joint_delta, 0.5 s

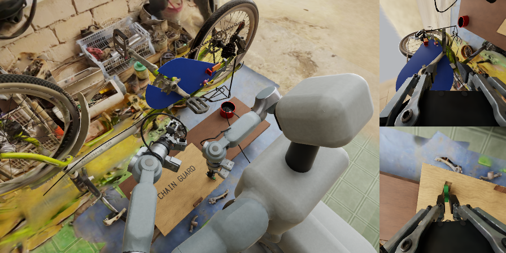R joints -8 68 -68 103 -43 21 -78, 272 5 176, 0 0 -100, -32 95 0, 10. L joints -49 -6 90 -125 19 -19 8, 442 80 596, 47 -81 -35, 1 40 -91, 49. Camera -18 423 1436, 41 -36 -84, -67 -74 0

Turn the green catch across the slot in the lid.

R711575263503307746830490 L500500500500500500500501
